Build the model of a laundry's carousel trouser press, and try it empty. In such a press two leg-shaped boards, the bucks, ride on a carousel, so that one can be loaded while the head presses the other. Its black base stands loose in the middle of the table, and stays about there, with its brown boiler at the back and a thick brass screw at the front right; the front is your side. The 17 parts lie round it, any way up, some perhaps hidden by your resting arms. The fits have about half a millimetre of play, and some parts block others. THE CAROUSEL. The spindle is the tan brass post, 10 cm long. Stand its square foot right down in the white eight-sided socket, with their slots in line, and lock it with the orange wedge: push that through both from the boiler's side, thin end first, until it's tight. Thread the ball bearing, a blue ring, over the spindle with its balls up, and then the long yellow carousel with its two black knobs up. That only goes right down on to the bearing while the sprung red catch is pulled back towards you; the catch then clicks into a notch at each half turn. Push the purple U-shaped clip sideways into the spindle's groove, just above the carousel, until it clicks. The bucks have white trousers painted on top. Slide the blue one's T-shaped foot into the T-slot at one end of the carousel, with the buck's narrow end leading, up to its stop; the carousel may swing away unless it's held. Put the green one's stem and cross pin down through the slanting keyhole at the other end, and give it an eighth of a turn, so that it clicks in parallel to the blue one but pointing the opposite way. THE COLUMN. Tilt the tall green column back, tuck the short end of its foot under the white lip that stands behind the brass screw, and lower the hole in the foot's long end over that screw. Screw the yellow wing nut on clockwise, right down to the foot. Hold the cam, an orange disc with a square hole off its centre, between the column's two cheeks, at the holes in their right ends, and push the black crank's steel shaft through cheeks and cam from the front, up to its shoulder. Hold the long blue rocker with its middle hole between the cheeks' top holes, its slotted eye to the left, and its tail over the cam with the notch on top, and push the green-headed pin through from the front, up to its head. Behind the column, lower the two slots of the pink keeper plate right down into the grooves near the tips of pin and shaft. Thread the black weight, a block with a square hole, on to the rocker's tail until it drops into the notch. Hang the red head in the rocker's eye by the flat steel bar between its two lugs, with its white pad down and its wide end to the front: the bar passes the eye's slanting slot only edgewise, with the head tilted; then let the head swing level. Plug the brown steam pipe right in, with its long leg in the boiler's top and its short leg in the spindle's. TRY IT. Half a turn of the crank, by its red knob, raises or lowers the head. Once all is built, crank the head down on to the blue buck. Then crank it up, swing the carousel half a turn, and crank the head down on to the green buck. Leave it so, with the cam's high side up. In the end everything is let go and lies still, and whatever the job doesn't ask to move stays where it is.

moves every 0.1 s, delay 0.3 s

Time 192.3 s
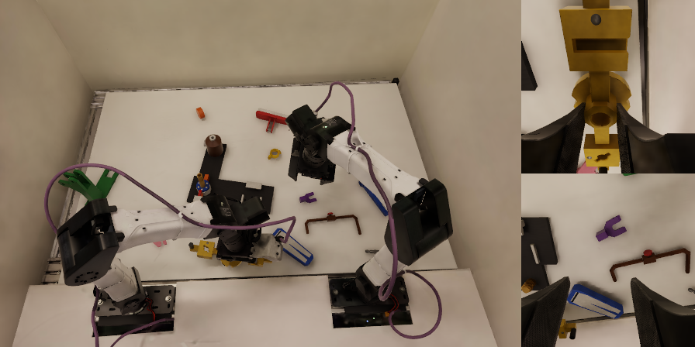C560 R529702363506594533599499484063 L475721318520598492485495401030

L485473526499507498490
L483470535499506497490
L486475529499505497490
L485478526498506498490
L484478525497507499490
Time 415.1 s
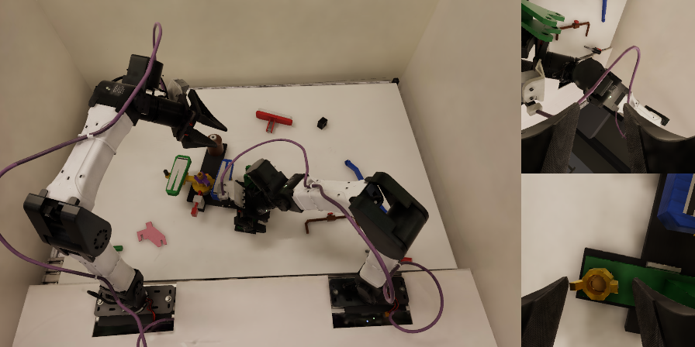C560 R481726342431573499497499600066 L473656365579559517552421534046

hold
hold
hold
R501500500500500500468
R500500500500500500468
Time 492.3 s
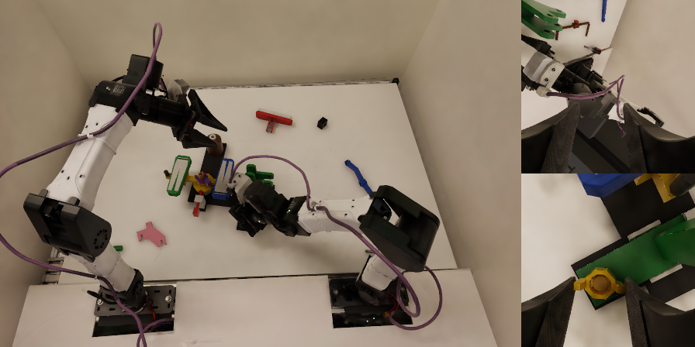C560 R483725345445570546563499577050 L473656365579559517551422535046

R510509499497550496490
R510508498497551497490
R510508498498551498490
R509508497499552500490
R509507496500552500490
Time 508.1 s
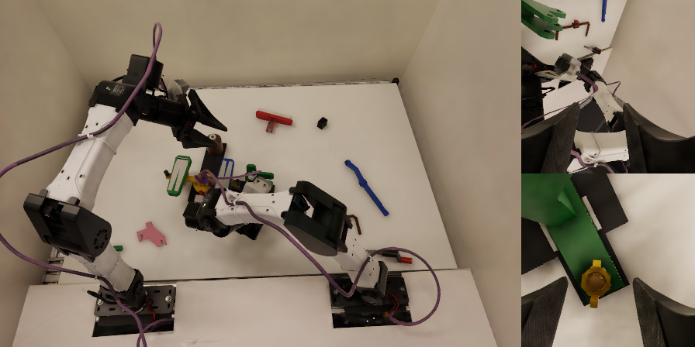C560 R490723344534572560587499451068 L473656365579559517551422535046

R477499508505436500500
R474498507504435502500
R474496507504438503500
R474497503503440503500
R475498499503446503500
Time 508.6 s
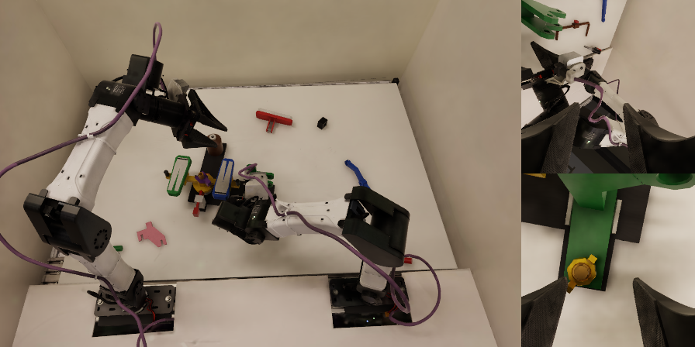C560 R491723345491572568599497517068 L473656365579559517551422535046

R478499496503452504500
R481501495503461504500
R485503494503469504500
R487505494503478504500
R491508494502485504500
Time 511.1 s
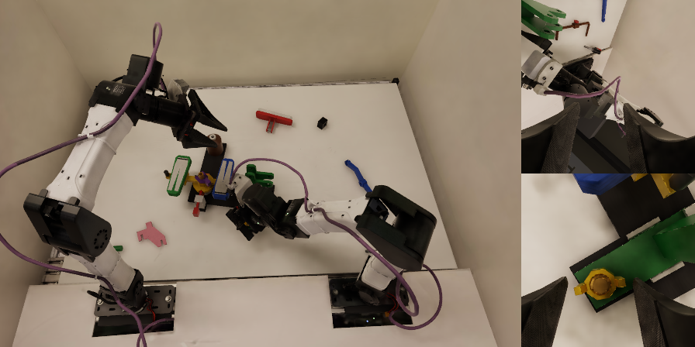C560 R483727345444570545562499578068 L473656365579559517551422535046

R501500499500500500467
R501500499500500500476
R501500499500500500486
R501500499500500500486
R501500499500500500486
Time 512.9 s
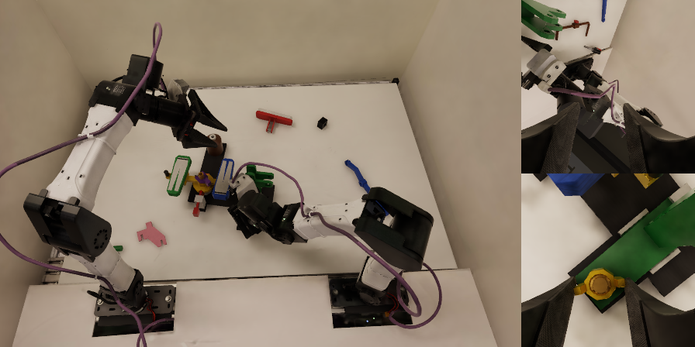C560 R484727346458569559581499559050 L473656365579559517551422535046

R509506499498552499490
R509506498498552500490
R509505497499552501490
R509505498501551502490
R509505498501550502490
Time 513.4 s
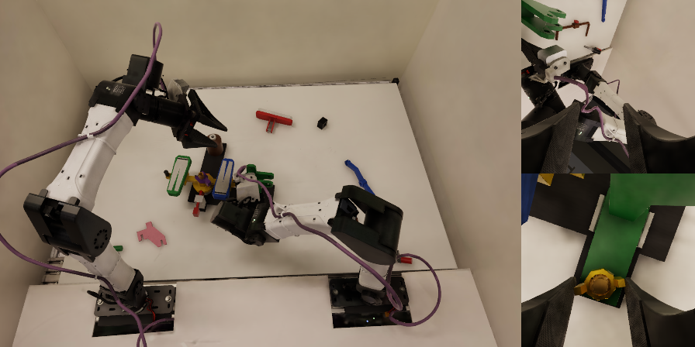C560 R486727346498571570600496507050 L473656365579559517551422535046

R508505498502545501490
R507504498503540501490
R506504498503531501490
R504504497502524501490
R503504497501516501490
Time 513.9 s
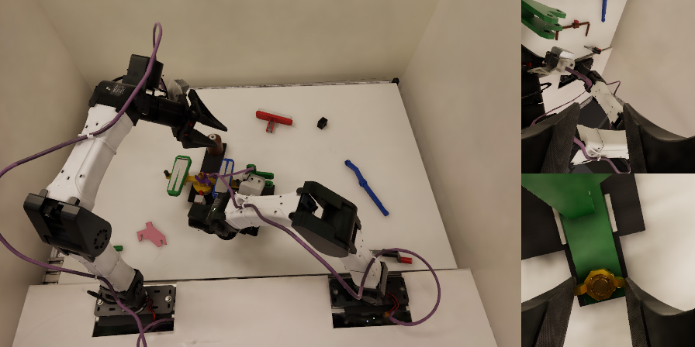C560 R488727346534571561589495455050 L473656365579559517551422535046

R502504497500510501490
R501504498500507500490
R501504498499505499490
R501504498499504499490
R501504498499502499490
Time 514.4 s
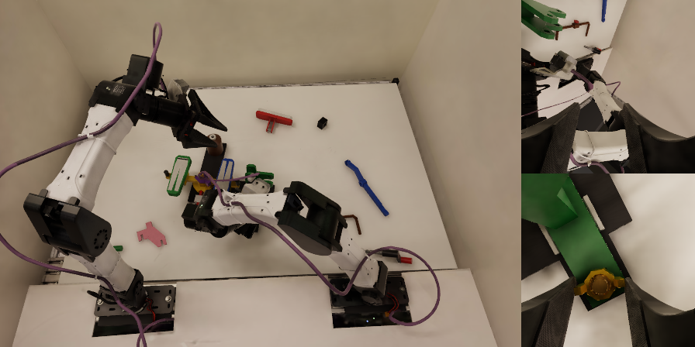C560 R488727345543571557580500440050 L473656365579559517551422535046

R501504498
R501504498
R501504498
R501504498
R501504499499500499519
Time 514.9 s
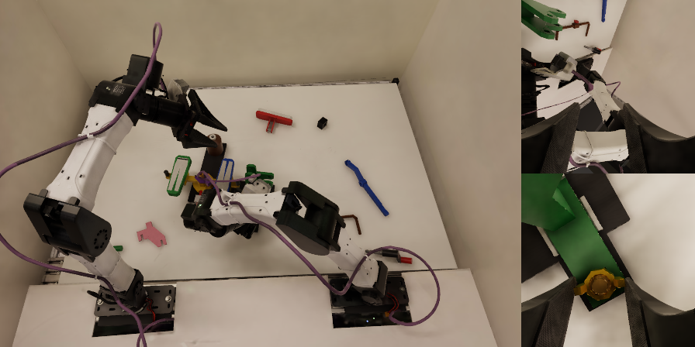C560 R488727345544570556578500438050 L473656365579559517551422535046

R501504499499500499519
R501503499499500499517
R502499501
R501494503
R501493504
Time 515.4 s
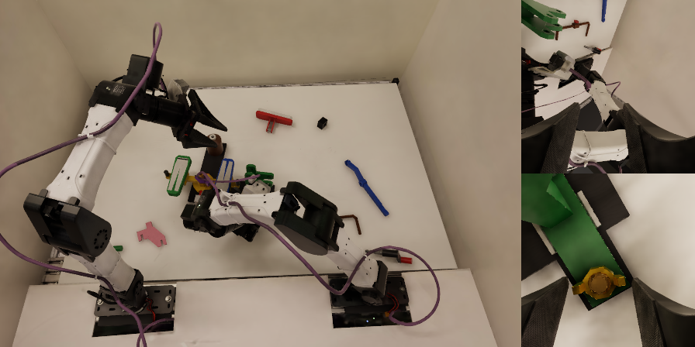C560 R488730344545572553577498437068 L473656365579559517551422535046

R501493504
R501493504
R501493504
R501493504
R501493504
R501493503
R501493504
R501493503
R501493503
R501493503
R501494502
R501495501
R501495500
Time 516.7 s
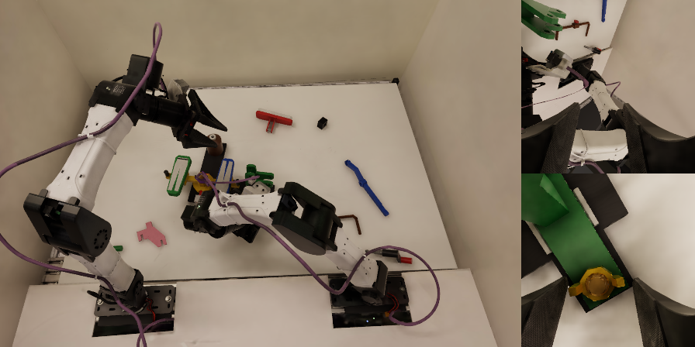C560 R488730345546571554578498437068 L473656365579559517551422535046

R501496500
R501496500
R501498499
hold
R501501499
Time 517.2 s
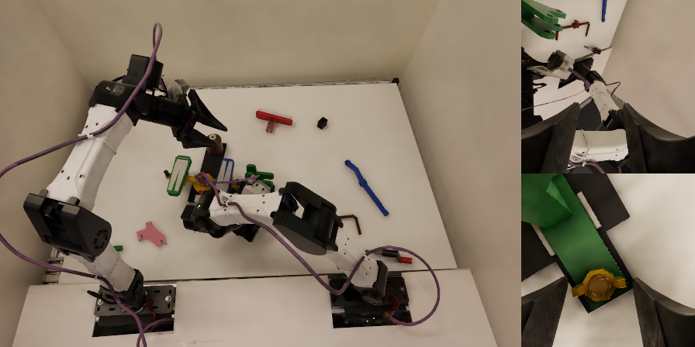C560 R488729345545571555578499437068 L473656365579559517551422535046

R501502499
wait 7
R500495499500497500500
R500488499500495500500
R498485500500483500500
R495482502501472502500
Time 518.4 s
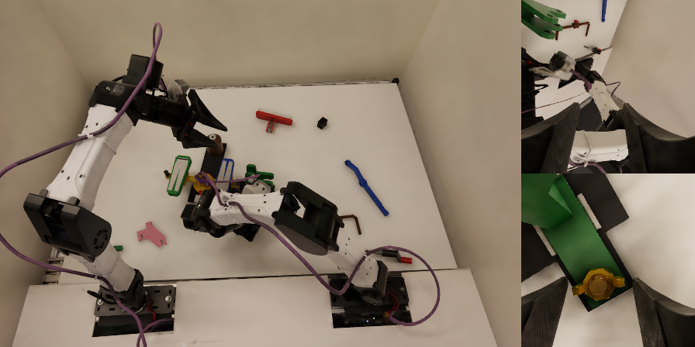C560 R488728345545571555578499437068 L473656365579559517551422535046

R492485504501460502500
R488488507501453502500
R486491505502447500500
R485494505502444498500
R484495503502442497500
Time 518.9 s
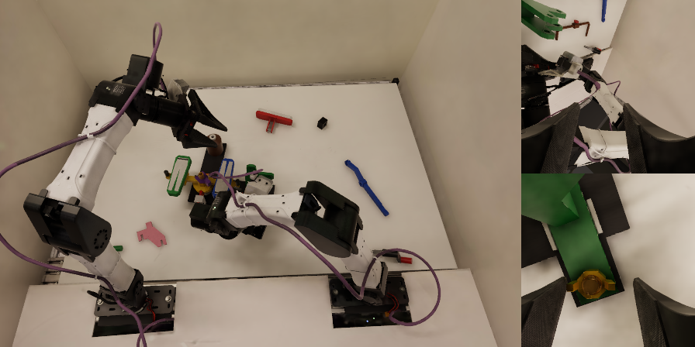C560 R490724345526572564593500462069 L473656365579559517551422535046

R483496502501441496500
R482498502501440498500
R471495503501440503500
R466492502502441507500
R466491500502444508500
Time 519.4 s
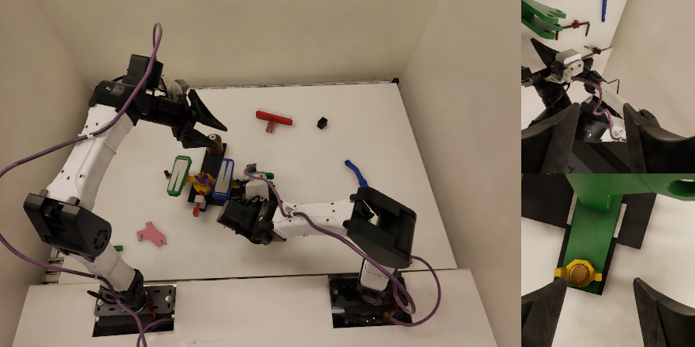C560 R493725345488573567597494525069 L473656365579559517551422535046

R467491498503450509500
R469491497503456509500
R471491497503465510500
R474492498502472510500
R476494499502481510500
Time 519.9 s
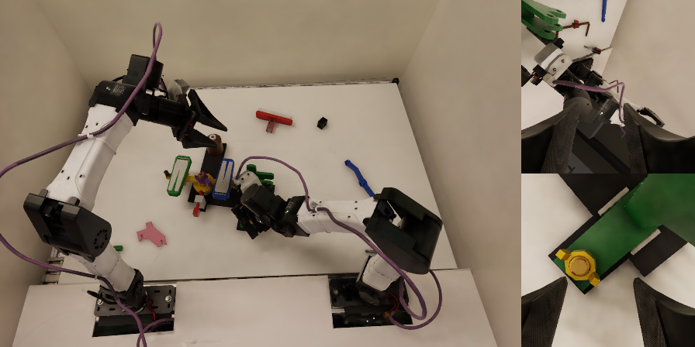C560 R490726345456576547568495573069 L473656365579559517551422535046

R479497500502487509500
R480499500502492509500
R482502501502494508500
R483502502501496508500
R483503502501496507500
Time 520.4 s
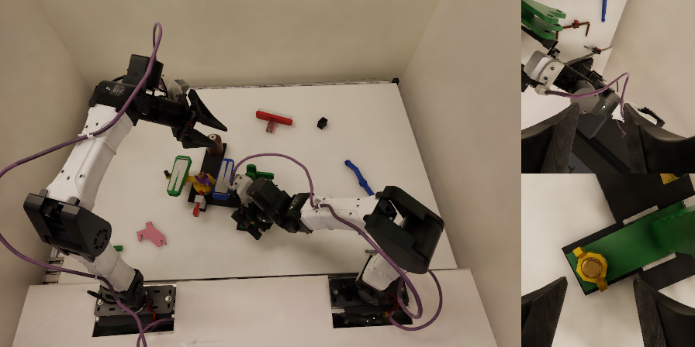C560 R488727344446575538553496585069 L473656365579559517551422535046

R483502502500496507500
R483501502500496507500
R484500502500496507500
R484499502501496507500
R484498502501497507500
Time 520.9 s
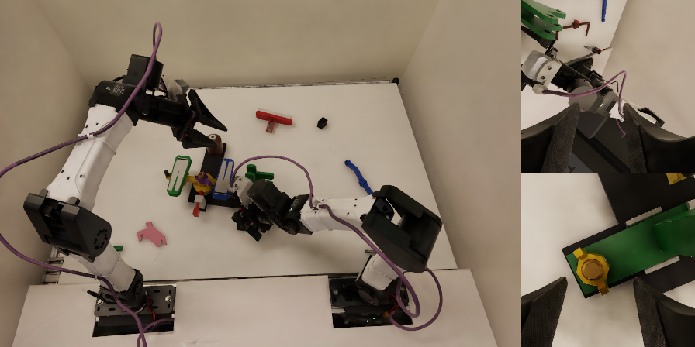C560 R487728344445575538552496585069 L473656365579559517551422535046

R485499502500497507500
R486498502500497506500
R489496502501498506500
R490496502501498505500
R490496502501498505500
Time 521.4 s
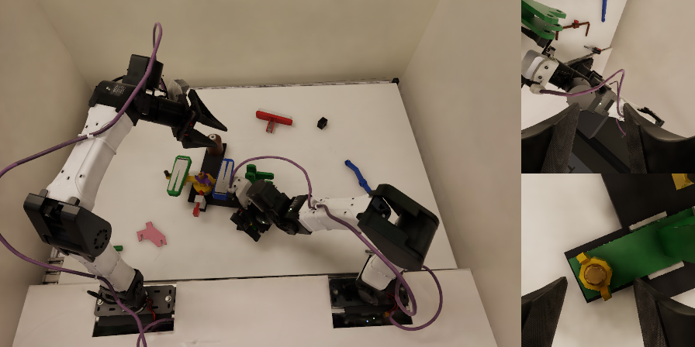C560 R486729344443574536551497586069 L473656365579559517551422535046

R491496502501498505460
R490496502501498505460
R489496499500498505460
R494497503502500502484
R495498503502501502485
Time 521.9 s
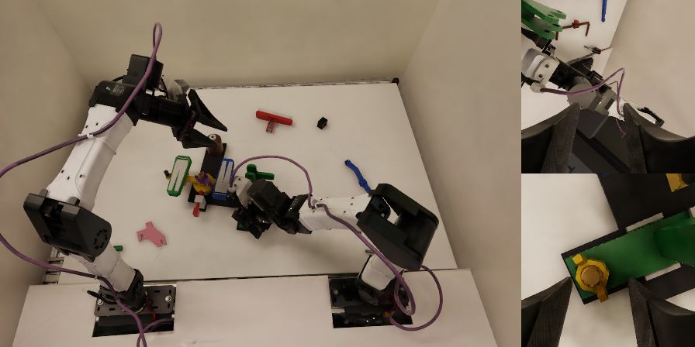C560 R485728344440573534549499587032 L473656365579559517551422535046

R495497503502501502485
R495497504502501502485
R495497504502501502490
R495498504
R495498504
R495497504502501502490
R495498504
R495498504
R495498504
R495497504502501502490
R497499502501502501490
R499501500500503500490
R500503499500504499490
R502505498499505499490
R502505498499511499490
R502505498499517499490
R502505498499521499490
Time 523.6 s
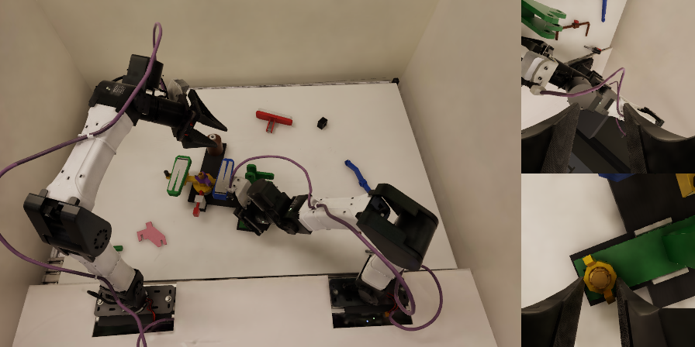C560 R485728344441573535549499587032 L473656365579559517551422535046

R502504499498524499490
R503505499498524499490
R503505499498523499490
R503505499497521499490
R503505499497520499490
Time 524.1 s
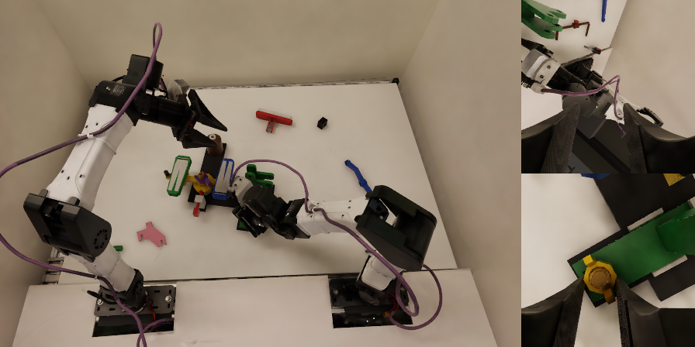C560 R485728344448572546565498576032 L473656365579559517551422535046

R502505499497519498490
R502505499497520498490
R502505499497519498490
R503504499497517499490
R503504499497516499490
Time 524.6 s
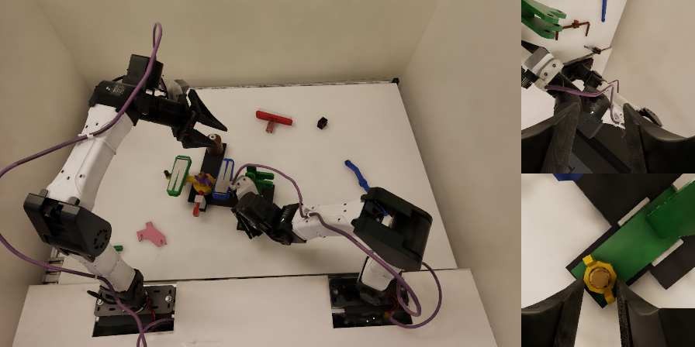C560 R485728344457572555578498563032 L473656365579559517551422535046

R503504499497516499490
R502504499497517499490
R502504499498517499490
R502504499498517499490
R502504499498516500490
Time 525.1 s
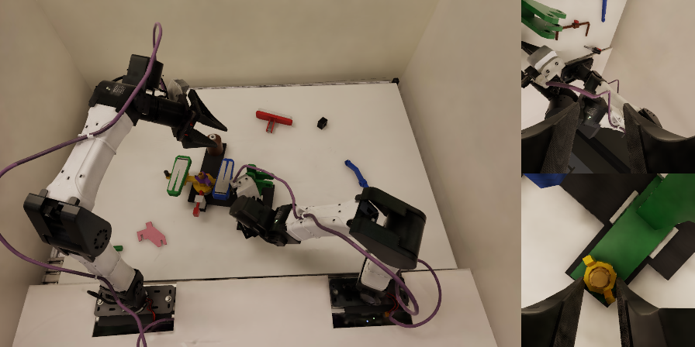C560 R485728344466572560586498552032 L473656365579559517551422535046

R502504499498516500490
R502504499499516500490
R502504499499514500490
R502504499499511500490
R502504499499509500490
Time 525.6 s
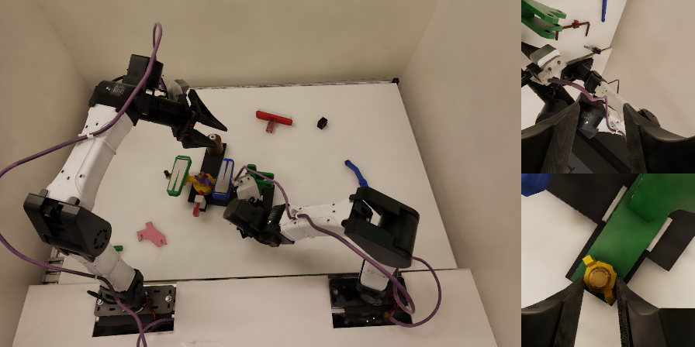C560 R486728344474573563592498540032 L473656365579559517551422535046

R502504499499507500490
R502504499499507500490
R502504499499506499490
R502504499499506499490
R502504499499506499490
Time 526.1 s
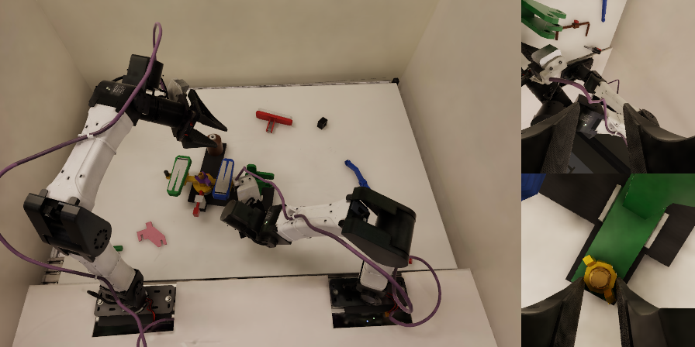C560 R486728344476573565593498536032 L473656365579559517551422535046

R502504499499506499490
R502504499498506499490
R501503498498507499490
R501502497498509499490
R501502497499510499490
R501502497499511500490
R501502498499512500490
R501502498499512500490
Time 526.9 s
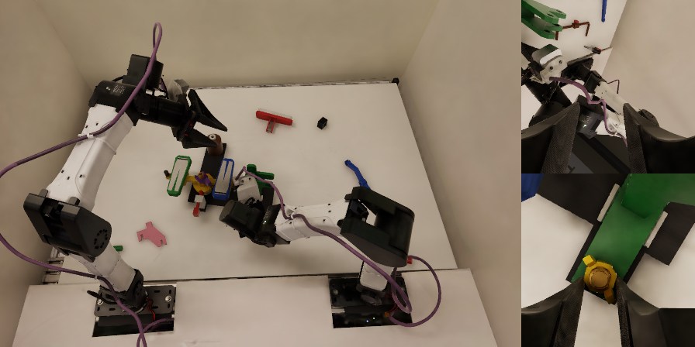C560 R486728344479573565594498533032 L473656365579559517551422535046

R501502497499512500490
R501502498499512500490
R501502497500512500490
R501502497500513500490
R501502498500513500490
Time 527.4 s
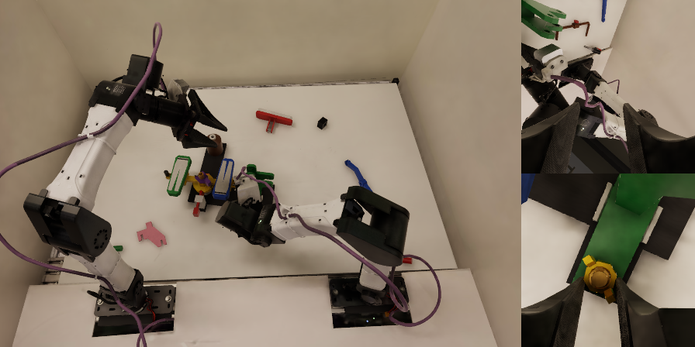C560 R486729344484573566597498525032 L473656365579559517551422535046

R501502498499512500490
R501502498500510500490
R501502497500508500490
R501502498500506500490
R501502498500505500490
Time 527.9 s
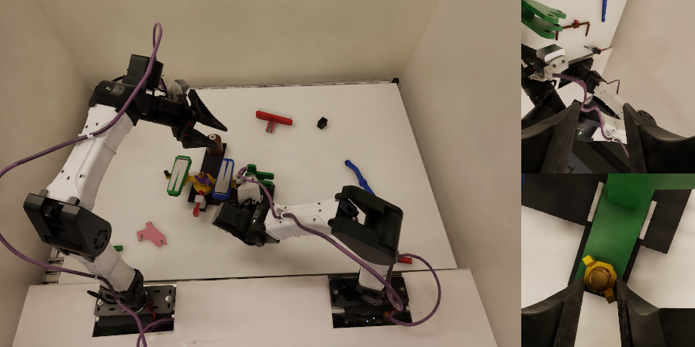C560 R486729344490573567599498516032 L473656365579559517551422535046

R501502498500505500490
R501502498500505499490
R501502498500504499490
R501502498499504499490
R501502498499504500490
R501502497499504500490
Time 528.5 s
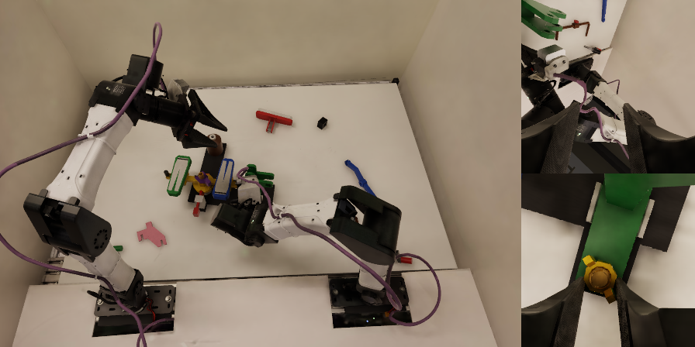C560 R486729344491573568599498515032 L473656365579559517551422535046

R500501497499506500490
R500501496499507499490
R500501496499509499490
R500501496500510500490
R500501496500511500490
R500501496500511500490
R500500500500500500490
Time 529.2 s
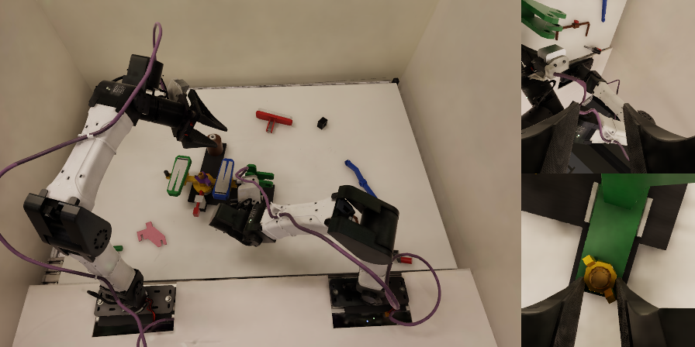C560 R486729344494574568599498511032 L473656365579559517551422535046

R500500500500500500490
hold
hold
hold
R499500498500499500524
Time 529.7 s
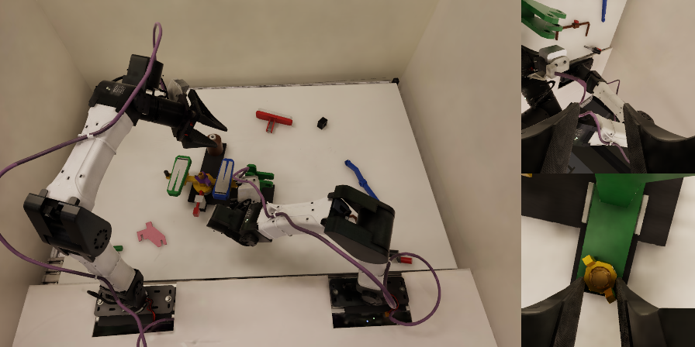C560 R486729344497573568600498507032 L473656365579559517551422535046

R499500498500499500524
R499497495500499500521
R506494492500500497500
R508488486500500496500
R509481480500500496500
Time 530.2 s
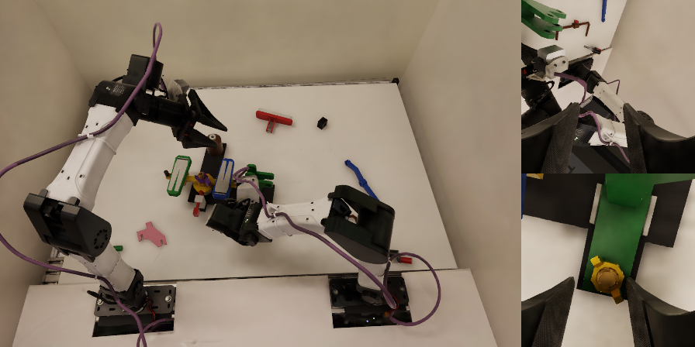C560 R484728344494573568600501508055 L473656365579559517551422535046

R509477477500501496500
R508472481
R505470489502503500500
R503470494503503502500
R502473498503503502500
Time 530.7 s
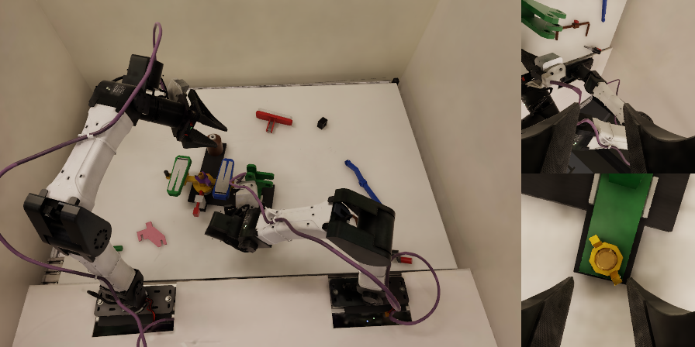C560 R486728338496575566599496510055 L473656365579559517551422535046

R501476500503503502500
R500478502504503502500
R499478502504503502500
R498478502504502502500
R498478502504502502500
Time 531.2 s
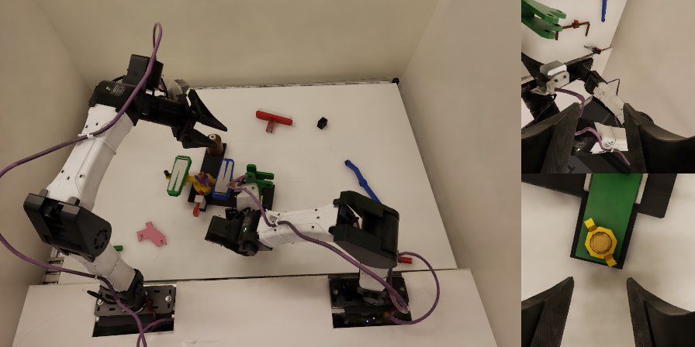C560 R487726336497576565599496510055 L473656365579559517551422535046

R499480503504502502500
R502486504504502501500
R504493504503502500500
R503500502
R502501501
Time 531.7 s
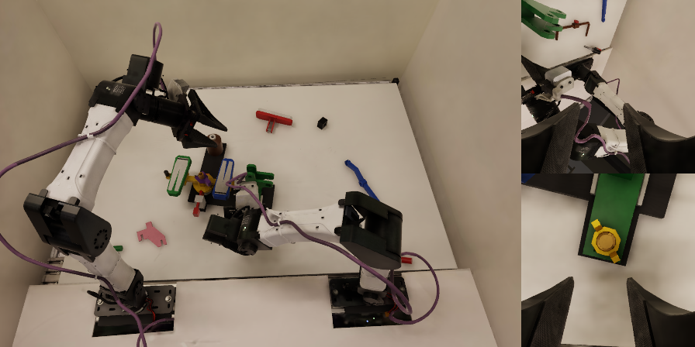C560 R485721336495574567600499508055 L473656365579559517551422535046

hold
R500502500
R500502500
R499502500
R500502500
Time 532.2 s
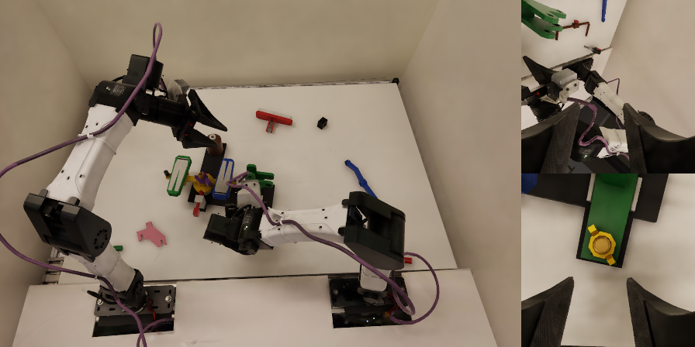C560 R486720337497573568600498507055 L473656365579559517551422535046

R500502500
R500502500
R500502499
R500502500
R500502500
R500502500
R500502499
R501502499
R501502499
R511502505498504499481
R521501511497508498481
R540499518494516498486
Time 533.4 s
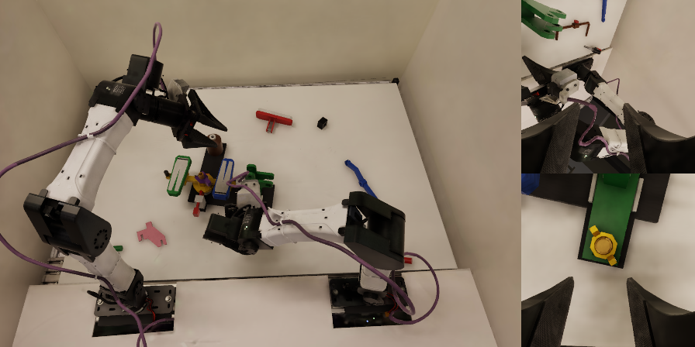C560 R486720337496573568600499507055 L473656365579559517551422535046

R557498522492523499500
R572494523491529500500
R577492521491532501500
R580493515491533502500
R582495509491534502500
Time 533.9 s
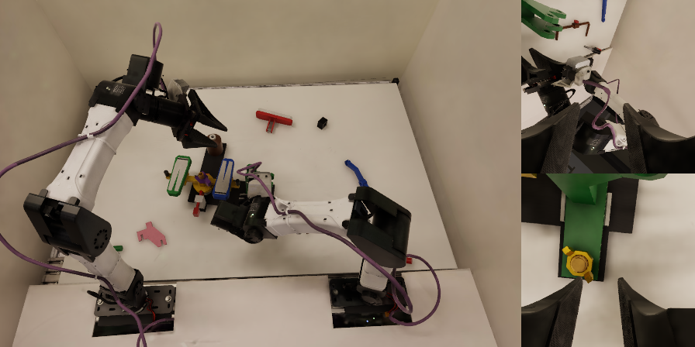C560 R498719345509575565599498488036 L473656365579559517551422535046

R584497499490535502500
R584496493490537502500
R583497483490538503500
R582498476490539503500
R579500465490540504500
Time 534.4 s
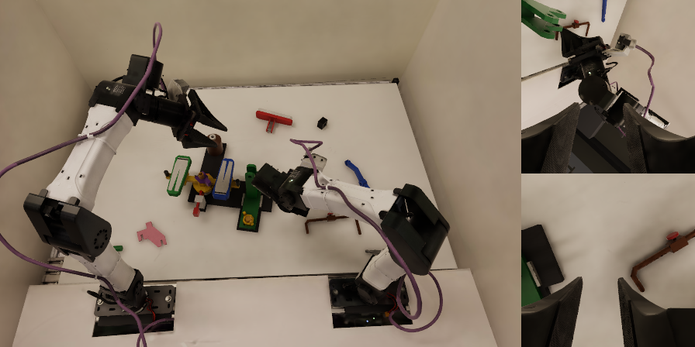C560 R528714353532580552585501447036 L473656365579559517551422535046

R575500459490542505500
R568501450490543505500
R562502444490543505500
R552503439491542505500
R545505437491542506500
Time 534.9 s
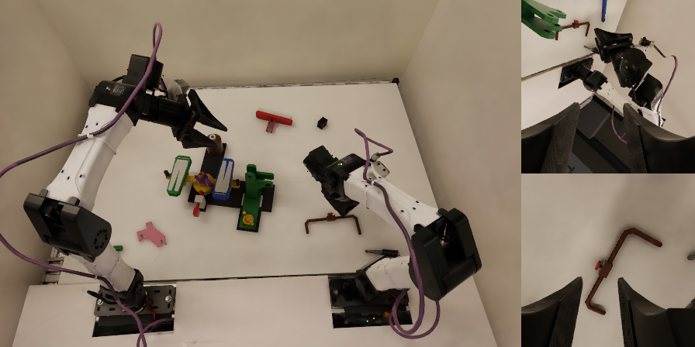C560 R559712347547584526546502411036 L473656365579559517551422535046

R534506442493538506500
R527507447494534506500
R519510454495527505500
R514513459495523505500
R508515465494517505500
